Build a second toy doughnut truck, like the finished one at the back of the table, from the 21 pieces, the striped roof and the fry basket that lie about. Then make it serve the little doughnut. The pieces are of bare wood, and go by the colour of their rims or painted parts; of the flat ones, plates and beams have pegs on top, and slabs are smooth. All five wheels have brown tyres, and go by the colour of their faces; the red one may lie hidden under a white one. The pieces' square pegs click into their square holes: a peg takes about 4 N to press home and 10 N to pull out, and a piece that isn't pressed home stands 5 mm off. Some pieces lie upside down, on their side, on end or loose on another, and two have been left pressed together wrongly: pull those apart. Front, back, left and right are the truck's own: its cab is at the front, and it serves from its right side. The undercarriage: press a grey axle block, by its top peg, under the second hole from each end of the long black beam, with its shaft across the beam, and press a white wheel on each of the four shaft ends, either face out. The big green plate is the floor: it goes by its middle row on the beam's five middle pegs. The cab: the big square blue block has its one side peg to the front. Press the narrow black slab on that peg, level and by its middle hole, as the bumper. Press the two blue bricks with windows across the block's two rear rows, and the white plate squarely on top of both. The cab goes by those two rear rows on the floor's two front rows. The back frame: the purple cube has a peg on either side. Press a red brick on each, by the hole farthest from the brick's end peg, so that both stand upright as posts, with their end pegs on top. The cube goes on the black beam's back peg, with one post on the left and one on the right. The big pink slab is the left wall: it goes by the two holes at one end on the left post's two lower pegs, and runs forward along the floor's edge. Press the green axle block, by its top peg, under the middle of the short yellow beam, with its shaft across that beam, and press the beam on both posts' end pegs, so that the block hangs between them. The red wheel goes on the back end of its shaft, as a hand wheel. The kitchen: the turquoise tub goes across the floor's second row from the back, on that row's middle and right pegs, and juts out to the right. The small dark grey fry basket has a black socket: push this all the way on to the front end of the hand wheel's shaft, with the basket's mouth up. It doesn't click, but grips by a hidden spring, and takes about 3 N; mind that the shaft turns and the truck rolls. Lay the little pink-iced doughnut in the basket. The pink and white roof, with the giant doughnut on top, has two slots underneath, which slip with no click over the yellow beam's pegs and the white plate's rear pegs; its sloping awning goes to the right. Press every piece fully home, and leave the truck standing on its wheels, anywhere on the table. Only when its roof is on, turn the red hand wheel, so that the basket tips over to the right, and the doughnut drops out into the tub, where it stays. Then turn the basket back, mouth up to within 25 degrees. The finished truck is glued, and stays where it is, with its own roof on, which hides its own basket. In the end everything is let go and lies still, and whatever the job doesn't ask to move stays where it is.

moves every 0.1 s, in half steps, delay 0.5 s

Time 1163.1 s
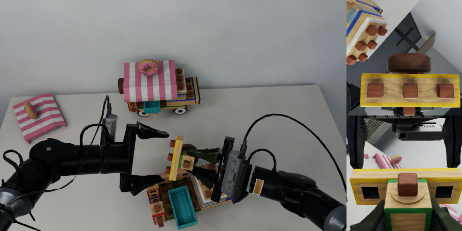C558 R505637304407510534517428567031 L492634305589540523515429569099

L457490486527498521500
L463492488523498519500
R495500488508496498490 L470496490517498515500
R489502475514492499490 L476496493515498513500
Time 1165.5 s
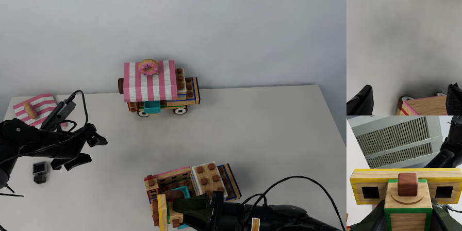C558 R498639278401501510502403524031 L445659321544585530571447546061

L411540511495512528500
L409540507493512528500
L409538507493514528500
L408536505491514528500
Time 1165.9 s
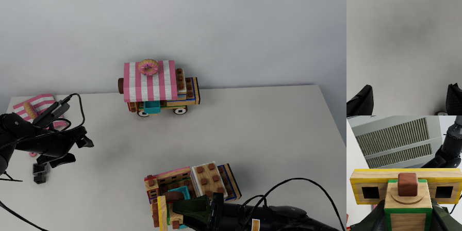C558 R498640278401501511502403524031 L430668324531592523582462543061

L408536503491514526500
L406536501491514526500
L410534497489514523500
L418528498491514522500
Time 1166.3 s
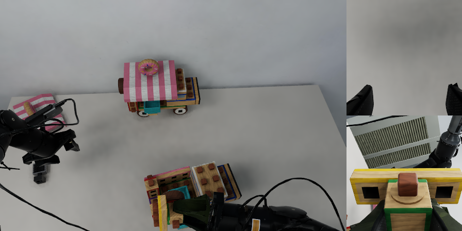C558 R498639278401500511502403524031 L419675324522596517587473541061

L430522498493512518500
L442516499495510516500
L458508502497508512500
L466508504499506510500
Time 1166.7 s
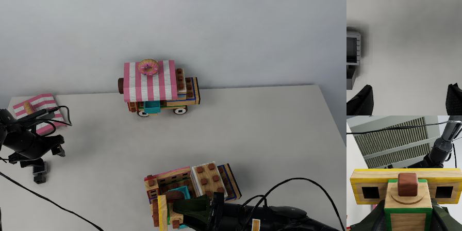C558 R498639278401500511503403524031 L406682323511599508592486536061

L470510506500506508500
L470512506500506508500
L472510506500504508500
L474506507502504508500
